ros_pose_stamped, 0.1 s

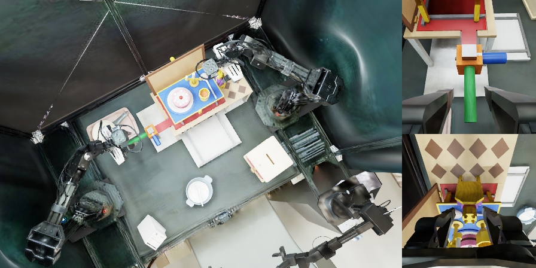R 199 -248 296, -1 34 -94, -100 -2 0, 46. L 150 170 245, 2 -70 -71, -100 -1 -1, 36. Camera -109 9 1459, 12 -7 -99, -48 -88 0
right_pose: {position: {x: 0.1992, y: -0.2481, z: 0.2956}, orientation: {x: -0.702, y: 0.691, z: 0.123, w: 0.121}}
right_gripper: {position: 0.0460}
left_pose: {position: {x: 0.1497, y: 0.1704, z: 0.2450}, orientation: {x: 0.658, y: -0.651, z: 0.272, w: 0.263}}
left_gripper: {position: 0.0355}

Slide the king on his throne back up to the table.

right_pose: {position: {x: 0.1999, y: -0.2486, z: 0.3053}, orientation: {x: -0.702, y: 0.691, z: 0.123, w: 0.119}}
right_gripper: {position: 0.0465}
left_pose: {position: {x: 0.1494, y: 0.1706, z: 0.2447}, orientation: {x: 0.658, y: -0.651, z: 0.271, w: 0.263}}
left_gripper: {position: 0.0365}
